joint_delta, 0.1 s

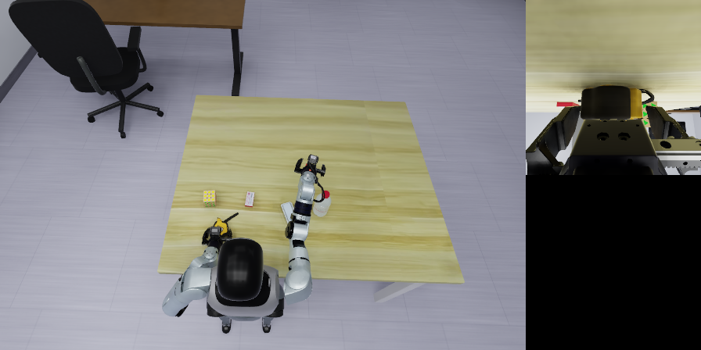R joints -73 -10 -26 36 -7 60 -11, 499 -210 208, 87 -24 -44, 27 96 0, 80. L joints 15 33 -23 -42 -43 38 39, 257 148 26, 86 -2 -51, 2 100 -1, 79. Camera -177 -43 1160, 53 2 -84, 7 -100 2

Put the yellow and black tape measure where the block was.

L500500500500500500500497
